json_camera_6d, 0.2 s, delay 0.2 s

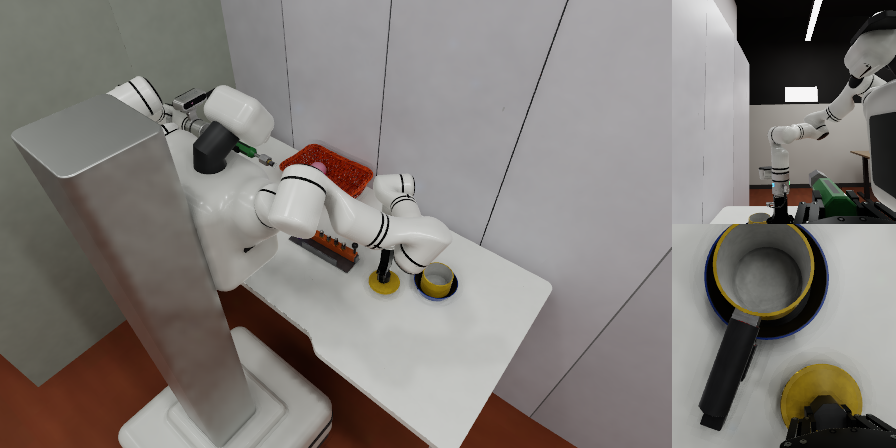R 136 144 1229, -1 70 71, -40 65 -64, 30. L -261 -213 1188, 78 37 -50, -62 57 -54, 28. Camera 1027, 0 -70 -72
{"right": {"position": [0.136, 0.144, 1.229], "rotation": [0.914, 0.294, -0.279, -0.405, 0.649, -0.644], "gripper": 0.030}, "left": {"position": [-0.261, -0.213, 1.188], "rotation": [-0.090, -0.733, -0.674, -0.616, 0.573, -0.541], "gripper": 0.028}}

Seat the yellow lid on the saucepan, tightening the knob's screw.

{"right": {"position": [0.139, 0.121, 1.207], "rotation": [0.915, 0.288, -0.282, -0.403, 0.654, -0.640], "gripper": 0.000}, "left": {"position": [-0.261, -0.213, 1.188], "rotation": [-0.090, -0.733, -0.674, -0.616, 0.573, -0.540], "gripper": 0.001}}
